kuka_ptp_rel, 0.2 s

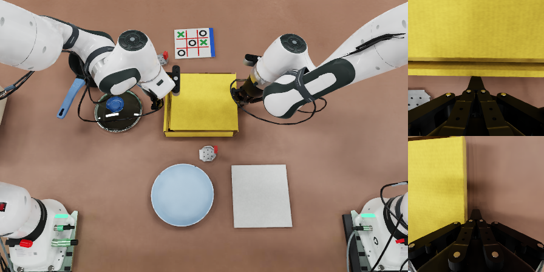R joints 10 31 31 -130 -6 168 42, 403 -100 29, 0 30 -96, 1 -96 -30, 0. L joints -6 25 -32 -132 27 154 30, 404 181 41, 2 -5 -100, -100 -1 -2, 0. Camera -108 16 1032, 36 1 -93, 0 -100 -1

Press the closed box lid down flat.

R: PTP_REL {A1 1.16, A2 0.43, A3 -0.53, A4 1.01, A5 -0.04, A6 -0.35, A7 0.57}
R: GRIP(0.0)
L: PTP_REL {A1 -0.58, A2 0.41, A3 0.14, A4 0.65, A5 0.08, A6 -0.27, A7 -0.38}
L: GRIP(0.0)
